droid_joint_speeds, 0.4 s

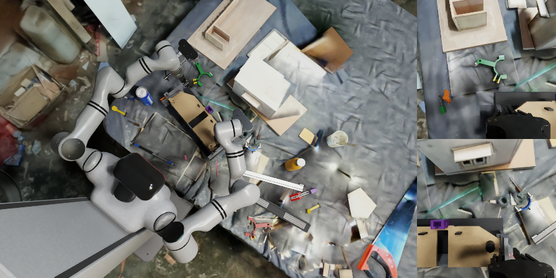R joints 71 89 -109 -71 -110 -108 241, 365 -137 125, -1 1 -100, -20 -98 0, 27. L joints -78 -89 104 37 120 94 -191, 478 184 125, 12 -3 -99, -20 -98 1, 6. Camera 179 -200 1321, 14 11 -98, 63 -78 0

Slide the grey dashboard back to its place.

[-0.04, 0.06, -0.07, 0.05, -0.08, 0.11, -0.02, 0.59, 0.10, -0.06, 0.02, 0.06, 0.03, -0.08, -0.02, 0.90]
